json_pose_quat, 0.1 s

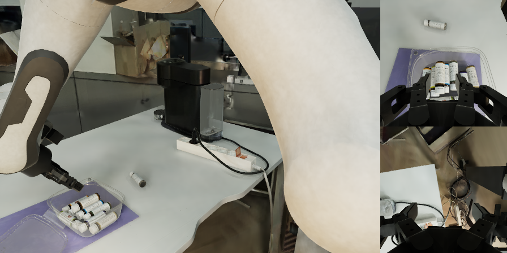R 330 -424 395, 2 -1 -100, -99 13 -2, 85. L 637 375 120, -1 -62 -79, -100 1 0, 40. Camera -40 698 555, 60 -70 -38, -76 -65 0
{"right": {"position": [0.330, -0.424, 0.395], "rotation": [0.003, -0.660, 0.751, -0.008], "gripper": 0.085}, "left": {"position": [0.637, 0.375, 0.120], "rotation": [0.234, 0.665, -0.671, 0.228], "gripper": 0.040}}

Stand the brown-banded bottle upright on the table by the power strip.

{"left": {"position": [0.645, 0.373, 0.112], "rotation": [0.242, 0.660, -0.669, 0.242]}}
